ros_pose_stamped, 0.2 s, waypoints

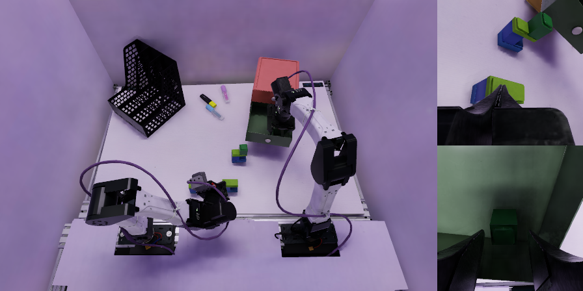R 383 -216 127, 33 -3 -94, -6 -100 1, 53. L 169 14 92, 95 -16 -25, 3 -79 61, 0. Camera -185 8 952, 52 2 -86, 0 -100 -2
right_pose: {position: {x: 0.3828, y: -0.2157, z: 0.1265}, orientation: {x: 0.985, y: -0.030, z: 0.168, w: 0.009}}
right_gripper: {position: 0.0526}
left_pose: {position: {x: 0.1694, y: 0.0138, z: 0.0924}, orientation: {x: 0.764, y: 0.202, z: 0.558, w: 0.252}}
left_gripper: {position: 0.0000}

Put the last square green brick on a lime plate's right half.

right_pose: {position: {x: 0.3864, y: -0.2156, z: 0.1267}, orientation: {x: 0.984, y: -0.030, z: 0.173, w: 0.006}}
right_gripper: {position: 0.0530}
